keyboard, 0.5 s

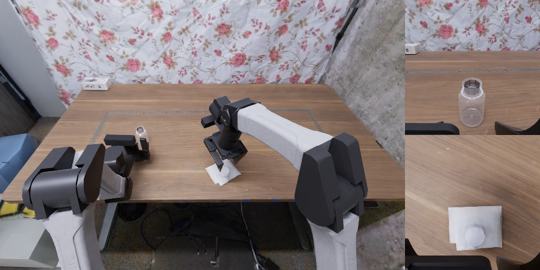R 94 551 377, -10 98 20, 89 -1 46, 62. L -256 594 504, 3 8 100, 100 0 -3, 74. Camera 627, 1 73 69, 100 -1 0

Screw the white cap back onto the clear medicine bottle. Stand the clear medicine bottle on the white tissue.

R> a1 f29 w2 x1 L> a1 f18 w39 i1 x1
